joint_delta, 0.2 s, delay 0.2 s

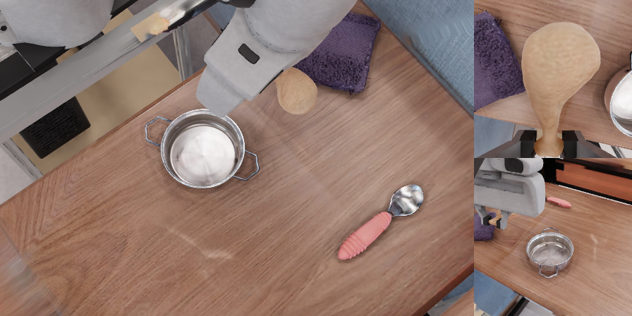R joints 15 1 10 -168 13 155 48, 250 121 81, -25 0 -97, 16 -99 -4, 21. Camera 515 -141 780, -25 22 -94, 65 76 0

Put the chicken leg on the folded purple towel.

R540532528520372544460479
